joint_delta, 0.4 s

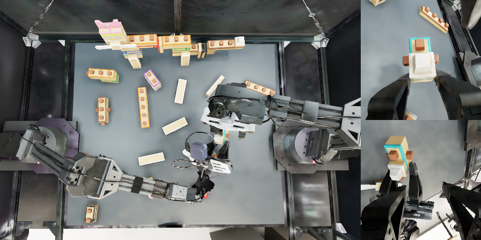R joints -15 6 10 12 97 92, 31 -171 166, -34 -31 -89, -24 -89 40, 50. L joints -17 53 -28 72 68 -150, 7 -162 63, 76 -48 -44, -13 -78 62, 31. Camera 0 0 850, 11 -2 -99, 0 -100 2

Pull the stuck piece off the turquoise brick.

R459563420546544475499 L500500500500500500469
